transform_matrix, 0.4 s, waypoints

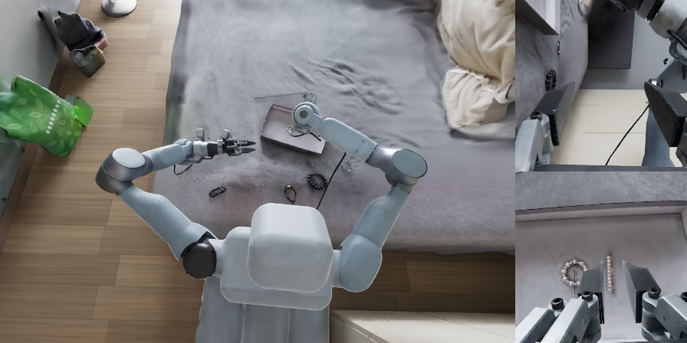R 632 -105 121, 48 -12 -87, -23 -97 1, 18. L 460 114 160, 15 -99 0, 0 0 100, 60. Camera -19 60 1149, 35 2 -94, 9 -100 1
right matrix: 0.848 -0.230 0.477 0.632 -0.194 -0.973 -0.124 -0.105 0.493 0.013 -0.870 0.121; gripper: 0.018
left matrix: 0.989 -0.002 0.149 0.460 0.149 0.002 -0.989 0.114 0.002 1.000 0.003 0.160; gripper: 0.060

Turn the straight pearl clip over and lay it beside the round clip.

done
